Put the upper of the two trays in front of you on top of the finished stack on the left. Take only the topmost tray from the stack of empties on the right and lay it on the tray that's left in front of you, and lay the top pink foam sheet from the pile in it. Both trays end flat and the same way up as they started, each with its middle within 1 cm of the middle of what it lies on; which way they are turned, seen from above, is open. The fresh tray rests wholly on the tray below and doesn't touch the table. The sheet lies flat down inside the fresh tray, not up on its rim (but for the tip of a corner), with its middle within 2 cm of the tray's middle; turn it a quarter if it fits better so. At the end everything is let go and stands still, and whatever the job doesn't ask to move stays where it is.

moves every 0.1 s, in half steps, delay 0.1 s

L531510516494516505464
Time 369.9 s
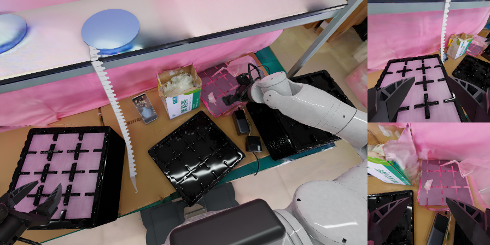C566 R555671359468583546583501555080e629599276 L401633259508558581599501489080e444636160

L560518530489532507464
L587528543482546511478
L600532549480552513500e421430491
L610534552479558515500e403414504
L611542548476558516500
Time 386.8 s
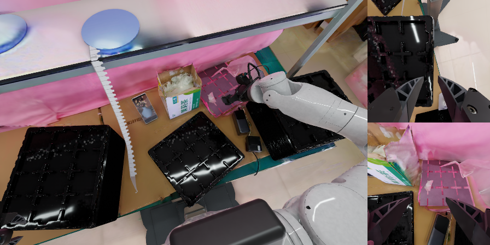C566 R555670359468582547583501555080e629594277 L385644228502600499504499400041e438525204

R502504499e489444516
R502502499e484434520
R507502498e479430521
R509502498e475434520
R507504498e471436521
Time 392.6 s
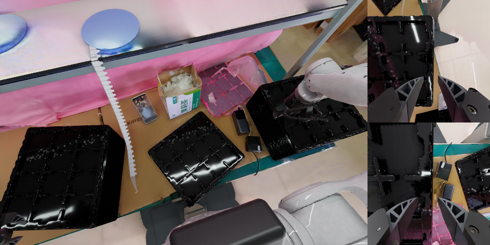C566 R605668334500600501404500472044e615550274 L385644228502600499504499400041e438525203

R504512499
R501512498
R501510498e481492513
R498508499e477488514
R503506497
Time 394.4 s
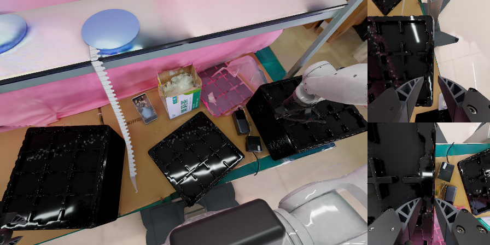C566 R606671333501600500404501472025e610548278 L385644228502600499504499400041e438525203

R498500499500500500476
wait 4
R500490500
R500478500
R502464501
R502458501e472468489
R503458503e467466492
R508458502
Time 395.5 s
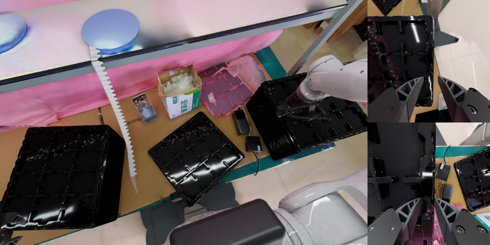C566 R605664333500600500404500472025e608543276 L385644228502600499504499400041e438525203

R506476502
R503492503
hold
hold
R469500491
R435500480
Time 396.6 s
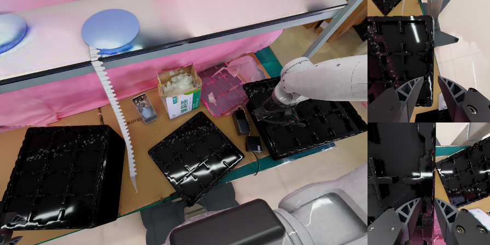C566 R577660325500600500404500473025e590533276 L385644228502600499504499400041e438525203

R374502462501496496490
R374502462501496496490
R374502460499494496490
R376504461499494498490
R374504460
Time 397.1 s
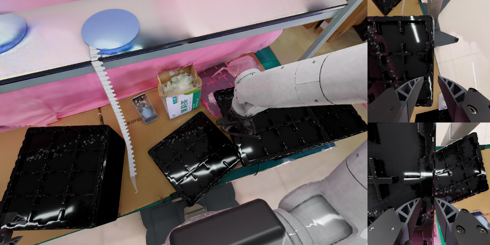C566 R544660315501600500404501473025e569530277 L385644228502600499504499400041e438525203

R376506461
R374508462503494497490
R380524456503492497490
R383540450501490498490
R399558439498484499490e427546522
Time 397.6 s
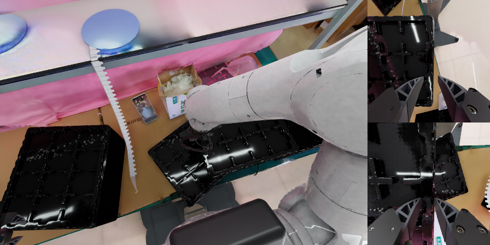C566 R513664305503600501404503471025e546533276 L385644228502600499504499400041e438525203

R408568431500478500490e435554529
R423582423498478499490
R429590422498478499490
R439596425500478500490e436588531
R440598428500476500490e445598536
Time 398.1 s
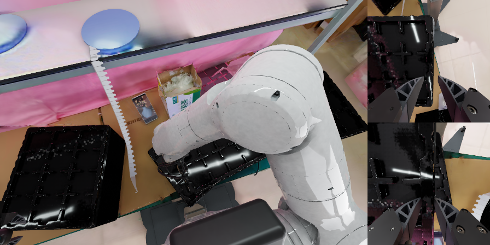C566 R492684288503600503411504454025e527548280 L385644228502600499504499400041e438525203

R456596430496478501490
R468592438498476501490
R483578459500480500490
R490564472501484498490e489574524
R495534488500494500490e505546526
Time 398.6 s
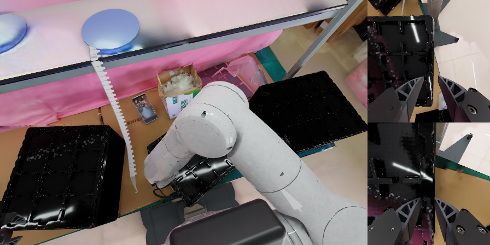C566 R484706274503600503422504437025e514568283 L385644228502600499504499400041e438525203

R497510491
hold
hold
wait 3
R500504500
R499510502501500498490
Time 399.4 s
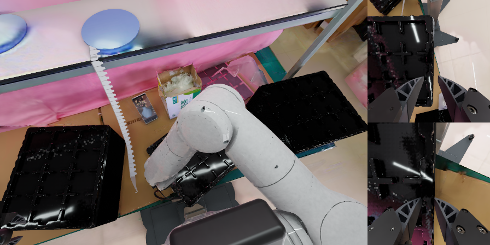C566 R483709272502600502423503436025e515574287 L385644228502600499504499400041e438525203

R501514502e513530525
R503510503e523532534
R499508498
R498510499
R499512502e518530522
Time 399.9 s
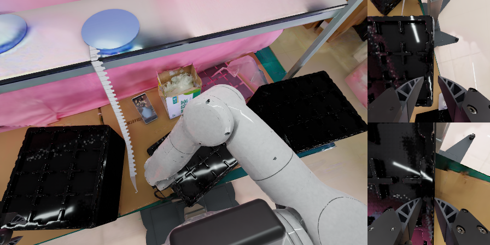C566 R483711272503600502423504437025e518579291 L385644228502600499504499400041e438525203

R501508502e524534530
R499504498
R498504499
R499506502e519528520
R501506502e526534525
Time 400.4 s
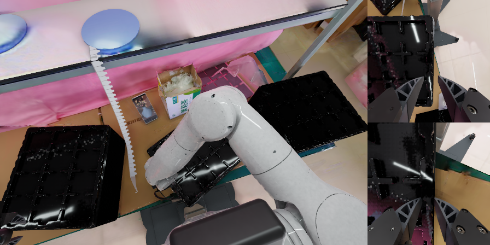C566 R483713273503600503423504436025e521584295 L385644228502600499504499400041e438525203

R499506498
R498506499
hold
Re510514507
R500500500
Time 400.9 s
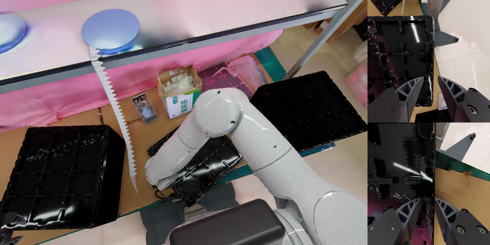C566 R483714272503600502423504436025e524588297 L385644228502600499504499400041e438525203

hold
hold
hold
R502500501500500500518
R502500501500500500518
R500500500500500500514
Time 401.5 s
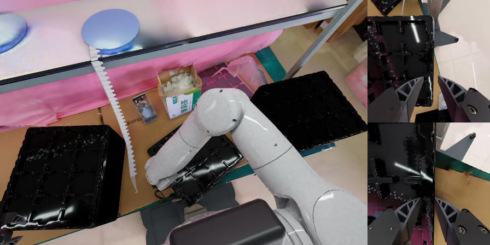C566 R483714272503600502423504437033e525589298 L385644228502600499504499400041e438525203

hold
hold
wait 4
R500482500
R500466500
R499444502
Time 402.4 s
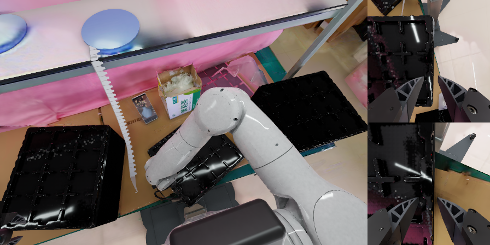C566 R483712272503600502423504437041e526588299 L385644228502600499504499400041e438525203

R499430502e527460514
R497434503e530464513
R498442501
R500466500
R499488502
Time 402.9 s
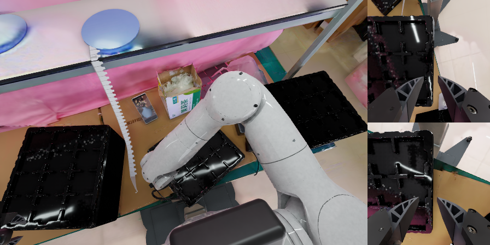C566 R483698272503600502423504437041e531579301 L385644228502600499504499400041e438525203

hold
hold
hold
R528498525502510501485
R555496548504522501485
R581496572504532501491
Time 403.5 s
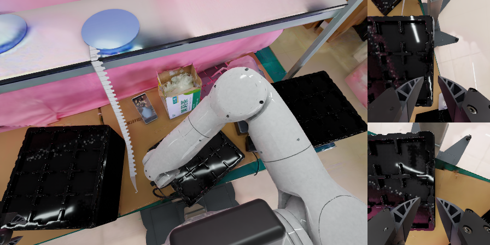C566 R486696275502600503420504440031e535577302 L385644228502600499504499400041e438525203

R593496580504538501500
R599496586506542502500e588466520
R598494584504540501500e586464511
R601492587504540501500
R599494588506542502500
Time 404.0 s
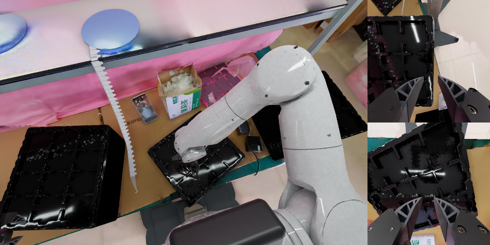C566 R509695296502600506404504471026e556570308 L385644228502600499504499400041e438525203

R599494586506540502500
R598494586505540504500
R599496588505542504500
R598496590506542502500e568484483
R593498595506544502500e555488483
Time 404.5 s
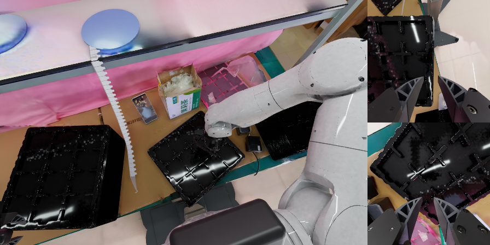C566 R534693318503599510400502507026e580567307 L385644228502600499504499400041e438525203

R592498598506546502500
R586502603506552502500
R581506606504558499500
R576512608502562499500
R569514612502562499500
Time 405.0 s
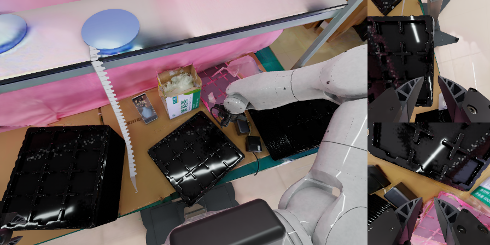C566 R554694341506599511412500547026e590568304 L385644228502600499504499400041e438525203

R562514608504560499500
R558516601504556499500
R547524581502534499500e469548520
R537530563502514499500e468546516
R524520532
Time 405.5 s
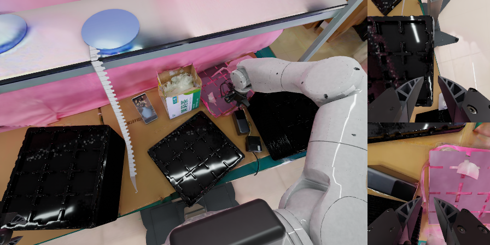C566 R570699367511599508445500583026e587580309 L385644228502600499504499400041e438525203

R509508511
hold
hold
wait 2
R504514501
R505528504498500501500
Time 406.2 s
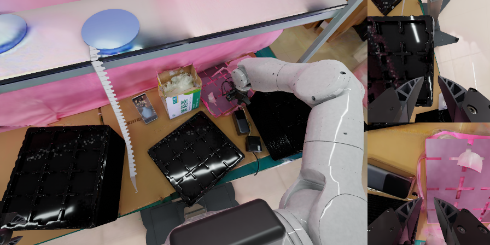C566 R573701370512599508446500584026e585584310 L385644228502600499504499400041e438525203

R505538506
R504540507
R501536502
R501530502
R499522502
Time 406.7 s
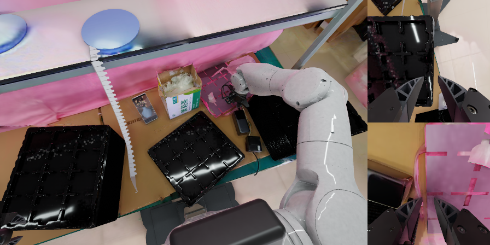C566 R574710371512599507446501584026e582591311 L385644228502600499504499400041e438525203

R499518502
R498508501
hold
hold
hold
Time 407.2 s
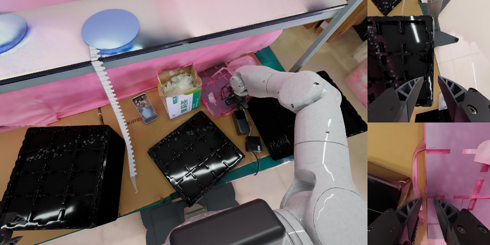C566 R574713371512599507446501584026e581594311 L385644228502600499504499400041e438525203

hold
R498500501500500500474
R498500501500500500474
R499500502500500500488
R502500499500500500494
R502502499500500500494
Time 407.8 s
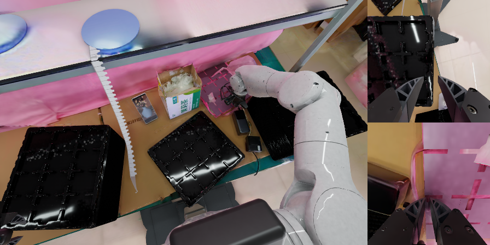C566 R573713371512599507446500584007e581594311 L385644228502600499504499400041e438525203

R502502499500500500494
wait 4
R500484500
R500466500
R498444499
R499434498
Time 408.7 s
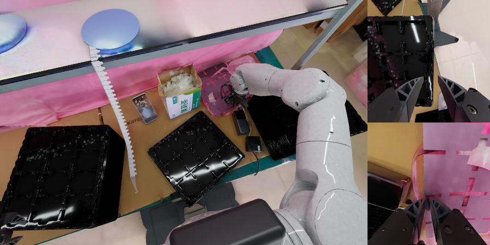C566 R573708371511599507446500584007e582590310 L385644228502600499504499400041e438525203

R498434499
R498438499
R501466498
R502490499
R503500497
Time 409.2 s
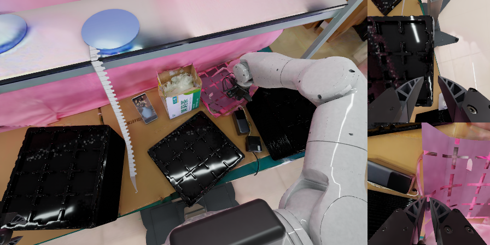C566 R572695371511599508446499584007e586580309 L385644228502600499504499400041e438525203

hold
hold
hold
R499464496503498503494
R497426495508498507494
R493392494514498508494
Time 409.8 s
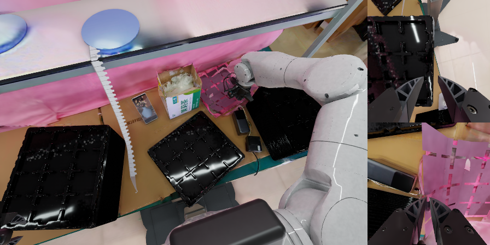C566 R572693370511599508445499584007e587578308 L385644228502600499504499400041e438525203

R491378489516498511494
R484372485517496513494
R485374481517496513494
R477376472517488513494e554438424
R474376467517480513494e551446419
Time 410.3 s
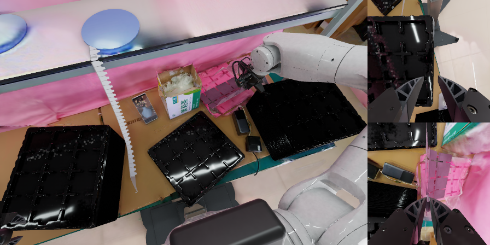C566 R569659367500597524443480580007e605559292 L385644228502600499504499400041e438525203

R468382455516474515494
R464390445516474517494
R462418432512462516494
R462442424511452514494
R466470417505448510494
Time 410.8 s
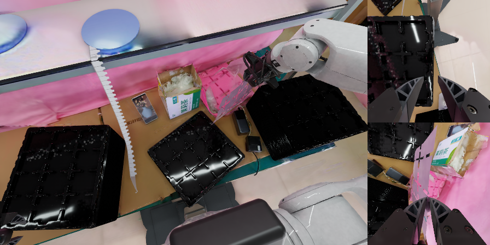C566 R560632354479592534427462557007e620554271 L385644228502600499504499400041e438525203

R465484416502444509494e544540451
R465494414502442509494
R465498414502442509494
R455500413501442511494
R447502417502442509494
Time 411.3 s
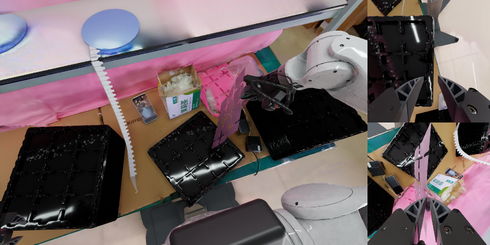C566 R551629331457589518411455511007e631565261 L385644228502600499504499400041e438525203

R430506412501452504494
R417506408501462504494
R404508409499466502494
R398512415500468500495e458444550
R396514417500468500495e435412556
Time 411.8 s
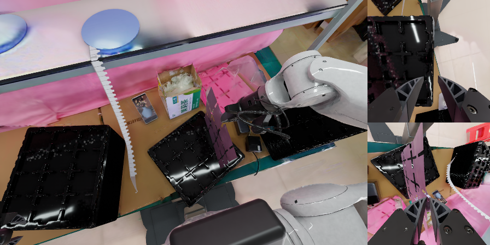C566 R531630309450587500416451477006e630567265 L385644228502600499504499400041e438525203

R397518417501468498495
R399518420501468496496
R500500500500500500500
R500500500500500500500
R472498488
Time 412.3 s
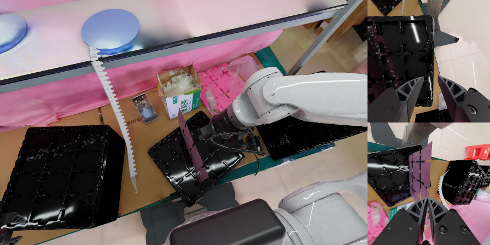C566 R514632296450587493421451463000e617553275 L385644228502600499504499400041e438525203

R486504483501494498500
hold
hold
hold
hold
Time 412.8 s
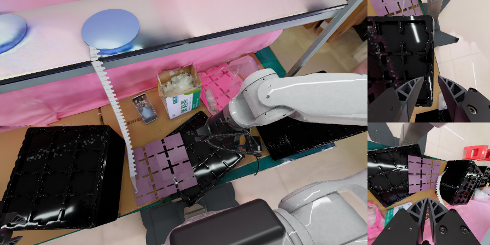C566 R511632295450586492422451462000e616552276 L385644228502600499504499400041e438525203

hold
hold
hold
R497538495502500492525
R496574493505502485525
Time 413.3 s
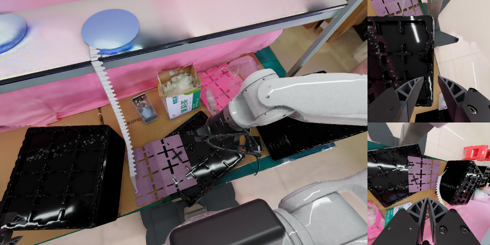C566 R511634295451587493421452462004e613551277 L385644228502600499504499400041e438525203

R494608484506500479517
R493624483507500475500
R497634476506500473500
R494634477508500473500
R494634479508500473500
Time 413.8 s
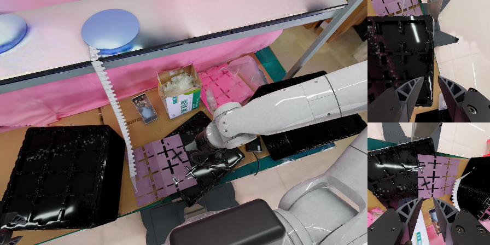C566 R509662293468595501412471462024e589549293 L385644228502600499504499400041e438525203

R493634481508500473500
R491628481508502473500e346570541
R491622481507502475500e355580523
R492602485506500481500
R495586488505500483500
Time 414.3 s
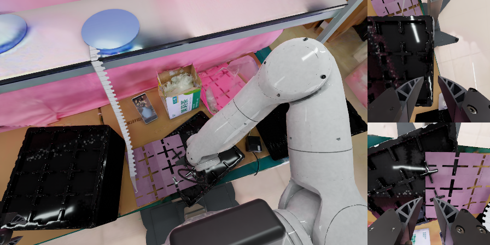C566 R507694289490599510407494464024e554564306 L385644228502600499504499400041e438525203

R497546495503500490500
R499514498
hold
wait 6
R499520502
R500538506500504500500
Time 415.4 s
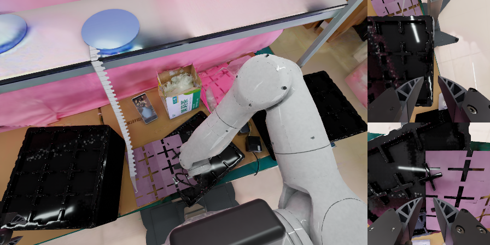C566 R507703289495599511407500464024e545573306 L385644228502600499504499400041e438525203

R503546503
R502544501
R501534498
R501526498
R500514500
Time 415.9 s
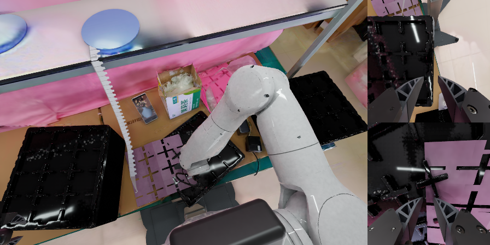C566 R507713289496599511406500466024e543581307 L385644228502600499504499400041e438525203

R500504500
hold
hold
R499500498500500500475
R499500498500500500475
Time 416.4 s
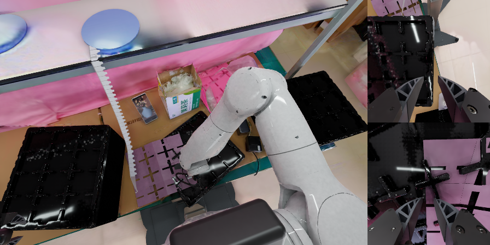C566 R507714290496599511406500466018e542582307 L385644228502600499504499400041e438525203

R501500498500498500489
R501502498500498500493
R500500500500500500493
R501500498500500500493
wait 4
R499484498
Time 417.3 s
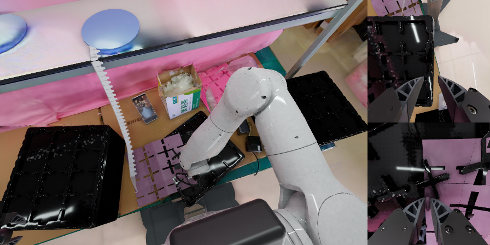C566 R507714290496599512406500466008e542581307 L385644228502600499504499400041e438525203

R499468498
R494446500
R494432500
R492432500
R494436500
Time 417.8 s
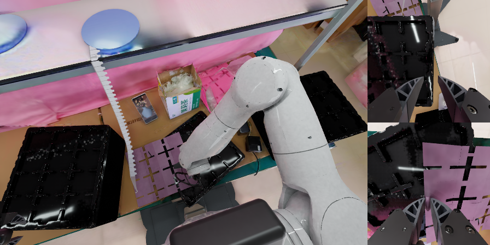C566 R507703289496599511406500465008e545574306 L385644228502600499504499400041e438525203

R496462501
R496488501
hold
hold
R514500508500496500493
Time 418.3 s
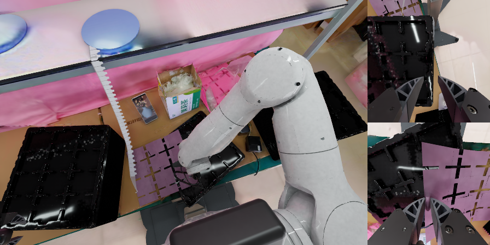C566 R506697289496599512406500465008e548568305 L385644228502600499504499400041e438525203

R530500517500490500493
R547500531501486498493
R556502538501484498493
R561502541500484500493
R563502540500482500493
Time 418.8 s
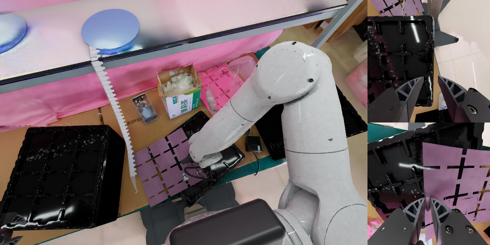C566 R515697295494599511411500454008e553564305 L385644228502600499504499400041e438525203

R563502542501482498493
R563504542501484498493
R560510543502484501493
R560514543500482500493e509492497
R558522542501490498493e504502501
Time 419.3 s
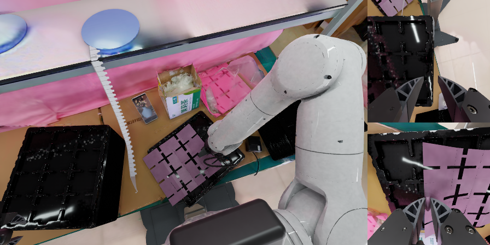C566 R530699304492599509421499438008e561560305 L385644228502600499504499400041e438525203

R555526546
R549534538
R547538537
R540534533
R535530529
